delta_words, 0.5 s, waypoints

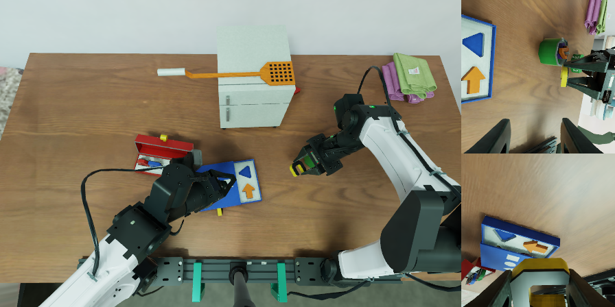R 208 672 210, -47 87 -12, 47 13 -87, 35. L -2 602 146, 70 55 46, 54 -82 18, 35. Camera 794, 1 94 34, 100 -1 0

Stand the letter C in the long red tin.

R left 145 up 22 near 24 tipnear 10 ccw 3 tipleft 17 close 7 L left 1 down 5 away 1 ccw 1 tipleft 1 open 1
